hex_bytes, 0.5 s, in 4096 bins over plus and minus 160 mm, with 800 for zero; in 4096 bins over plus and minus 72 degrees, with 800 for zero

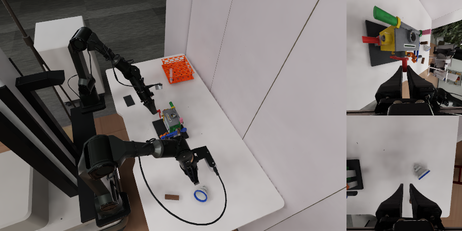R 77 819 367, 23 97 9, 34 0 -94, 15. L -96 820 682, 48 69 -54, 27 -70 -66, 10. Camera 959, 0 78 63, 100 0 0

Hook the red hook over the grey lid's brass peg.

800800800800800800D7685B8088208007FF807FFF
